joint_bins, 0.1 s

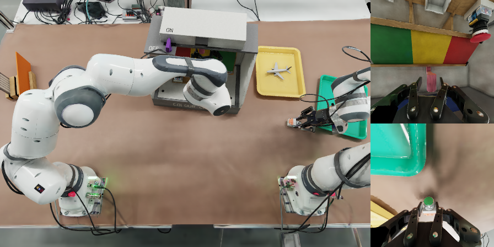R joints 3 6 -25 -163 66 141 18, 287 -553 26, 9 54 -83, -98 20 2, 37. L joints -38 45 -35 -87 110 96 56, 555 -55 282, 97 14 -20, -15 99 0, 52. Camera -88 16 1042, 35 1 -94, 0 -100 -1

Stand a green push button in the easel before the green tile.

128 115 131 125 111 129 147 1 126 125 126 124 125 124 127 157
